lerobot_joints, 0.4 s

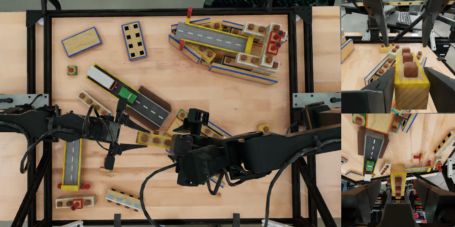R joints 13 98 89 -43 9 22, -70 -11 220, 3 62 -78, -98 18 11, 59. L joints -3 70 34 21 8 -5, -55 70 216, -21 -94 -26, -97 19 12, 31. Camera -3 -2 851, 2 0 -100, -1 -100 0
{"right_j1.pos": 13.3, "right_j2.pos": 98.1, "right_j3.pos": 89.0, "right_j4.pos": -42.6, "right_j5.pos": 8.6, "right_j6.pos": 22.4, "right_grip.pos": 75, "left_j1.pos": -3.0, "left_j2.pos": 70.2, "left_j3.pos": 34.4, "left_j4.pos": 20.8, "left_j5.pos": 8.4, "left_j6.pos": -4.5, "left_grip.pos": 39}

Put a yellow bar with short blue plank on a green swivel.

{"right_j1.pos": 12.5, "right_j2.pos": 102.9, "right_j3.pos": 88.3, "right_j4.pos": -37.3, "right_j5.pos": 8.4, "right_j6.pos": 21.2, "right_grip.pos": 75, "left_j1.pos": -3.0, "left_j2.pos": 70.2, "left_j3.pos": 34.4, "left_j4.pos": 20.8, "left_j5.pos": 8.4, "left_j6.pos": -4.5, "left_grip.pos": 0}
